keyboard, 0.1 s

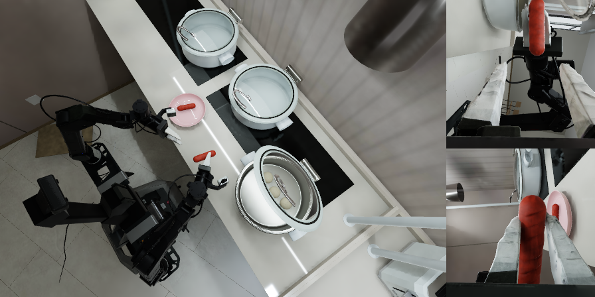R -55 834 237, 25 13 96, -5 99 -12, 27. L -184 826 302, 84 14 -52, 15 -99 -2, 54. Camera 1009, 0 95 31, 100 0 0

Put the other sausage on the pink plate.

R> a4 f1 w5 i1 x12 L> d2 r1 s3 k1
